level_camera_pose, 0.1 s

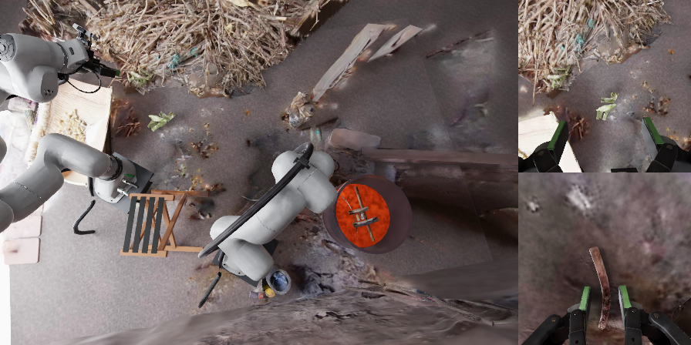R 289 1410 288, 0 100 0, 79 0 61, 40. L -581 863 604, 23 87 44, 88 1 -48, 91. Camera 1424, 0 98 21, 100 0 0
R572852322500600500579500561040 L355716401523587544588501452091

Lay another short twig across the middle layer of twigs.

R572852322500600500579500561036
